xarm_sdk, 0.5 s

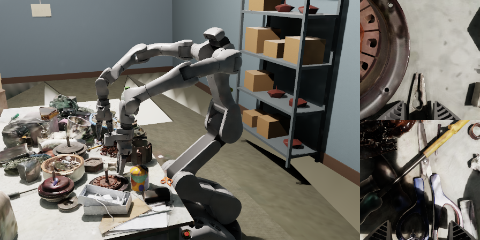R 415 -308 31, 4 8 -100, 90 -45 0, 65. L 472 136 25, 17 -4 -98, -9 -100 2, 30. Base. Camera 919 1632 859, -44 -83 -34, -89 46 0
right.set_servo_cartesian([414.8, -308.4, 30.8, -179.9, -5.4, 63.5])
right.set_gripper_position(462)
left.set_servo_cartesian([471.8, 136.1, 24.5, 178.9, -10.0, -5.2])
left.set_gripper_position(213)
base.move(0.0, 0.0, 0.0)

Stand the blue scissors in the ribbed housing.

right.set_servo_cartesian([413.7, -308.8, 18.9, -179.9, -5.1, 63.6])
right.set_gripper_position(468)
left.set_servo_cartesian([473.1, 135.4, 20.3, 178.9, -10.0, -5.2])
left.set_gripper_position(224)
base.move(-0.1, 0.1, 0.0)
